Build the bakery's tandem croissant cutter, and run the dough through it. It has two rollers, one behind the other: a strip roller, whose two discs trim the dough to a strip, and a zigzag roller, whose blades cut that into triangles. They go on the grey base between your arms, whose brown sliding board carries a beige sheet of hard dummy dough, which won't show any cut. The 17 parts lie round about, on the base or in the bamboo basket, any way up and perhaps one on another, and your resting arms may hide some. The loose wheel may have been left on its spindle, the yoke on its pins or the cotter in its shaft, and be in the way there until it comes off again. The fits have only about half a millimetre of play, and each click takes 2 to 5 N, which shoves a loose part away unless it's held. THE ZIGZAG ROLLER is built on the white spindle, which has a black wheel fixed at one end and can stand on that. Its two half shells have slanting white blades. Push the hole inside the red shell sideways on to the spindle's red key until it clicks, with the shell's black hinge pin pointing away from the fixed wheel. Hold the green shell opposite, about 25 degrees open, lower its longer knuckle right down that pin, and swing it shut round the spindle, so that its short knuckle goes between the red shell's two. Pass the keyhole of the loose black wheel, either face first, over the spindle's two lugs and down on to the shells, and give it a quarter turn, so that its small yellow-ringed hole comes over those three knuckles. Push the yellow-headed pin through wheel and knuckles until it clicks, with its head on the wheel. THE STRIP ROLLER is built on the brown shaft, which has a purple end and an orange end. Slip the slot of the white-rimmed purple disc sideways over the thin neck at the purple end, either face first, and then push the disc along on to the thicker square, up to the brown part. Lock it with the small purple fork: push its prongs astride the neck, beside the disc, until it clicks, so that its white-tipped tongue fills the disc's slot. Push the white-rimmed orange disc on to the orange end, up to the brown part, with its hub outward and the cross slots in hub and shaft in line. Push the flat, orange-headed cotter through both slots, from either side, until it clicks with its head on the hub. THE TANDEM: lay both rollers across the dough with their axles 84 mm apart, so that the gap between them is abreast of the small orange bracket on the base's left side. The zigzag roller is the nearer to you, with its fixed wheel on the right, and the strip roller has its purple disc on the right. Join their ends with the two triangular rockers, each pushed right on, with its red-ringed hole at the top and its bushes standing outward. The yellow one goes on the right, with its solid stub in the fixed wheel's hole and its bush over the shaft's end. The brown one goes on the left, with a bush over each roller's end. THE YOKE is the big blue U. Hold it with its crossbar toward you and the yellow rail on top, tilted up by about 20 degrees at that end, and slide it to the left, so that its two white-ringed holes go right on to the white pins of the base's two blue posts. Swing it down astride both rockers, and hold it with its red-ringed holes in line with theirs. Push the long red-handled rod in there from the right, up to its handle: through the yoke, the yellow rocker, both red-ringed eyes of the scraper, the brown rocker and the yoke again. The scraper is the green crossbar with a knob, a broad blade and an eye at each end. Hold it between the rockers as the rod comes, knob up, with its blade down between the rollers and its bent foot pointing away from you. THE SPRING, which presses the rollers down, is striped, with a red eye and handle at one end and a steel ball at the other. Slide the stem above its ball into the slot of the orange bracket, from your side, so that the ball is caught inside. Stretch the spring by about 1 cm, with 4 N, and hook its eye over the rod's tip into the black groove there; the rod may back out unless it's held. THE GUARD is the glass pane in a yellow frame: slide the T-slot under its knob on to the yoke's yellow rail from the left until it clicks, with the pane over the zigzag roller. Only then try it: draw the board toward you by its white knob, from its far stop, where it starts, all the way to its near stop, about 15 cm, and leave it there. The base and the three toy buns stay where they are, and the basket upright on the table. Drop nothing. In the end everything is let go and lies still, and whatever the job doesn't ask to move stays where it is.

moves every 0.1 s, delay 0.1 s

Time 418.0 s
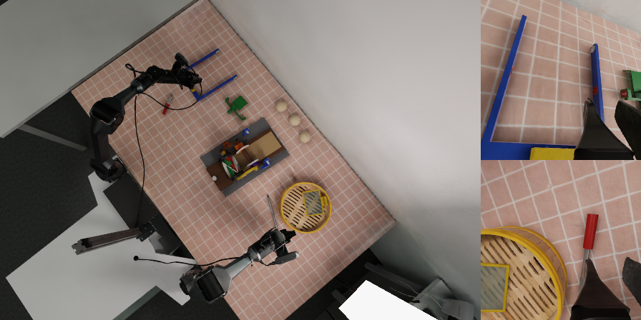C582 R543827217518598490407514466033 L456831394573564524556465425025

R498489503502496497500 L477519526514502506500
R499490503502496497500 L477519524513502506500
R499491503501497497500 L479518521511502506500
R499491503501497497500 L481516518510502506500
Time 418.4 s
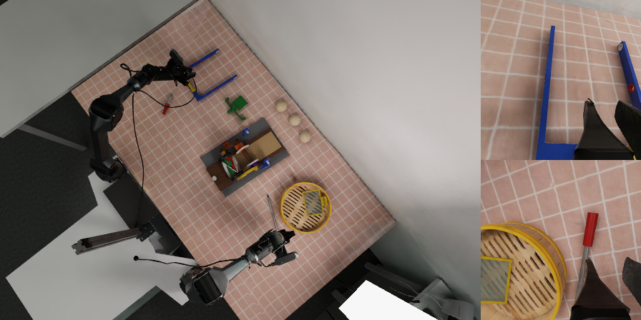C582 R543825217520598492408516464033 L448836403570564533555482419025

R499492502501497497500 L484514515508501505500
R500493502501497498500 L489512510505501504500
R501493502501497498500 L491511507503501503500
R500493503501498498500 L492511506503501502500
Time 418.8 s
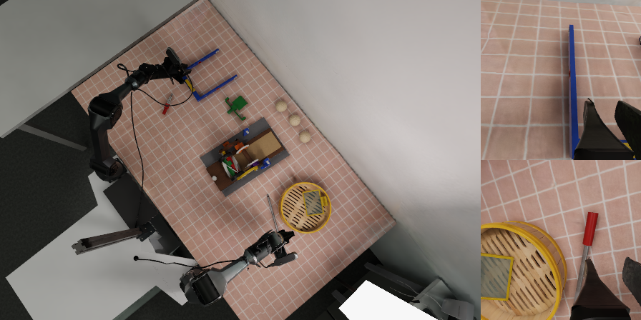C582 R542824217521597493409517463033 L443838408566564539555493417025

R500493503501498498500 L493510505503501502500
R500493503501498498500 L493510505
R500493502501498498500 L494509504501500502500
R500493502501498498500 L494509504501500502500
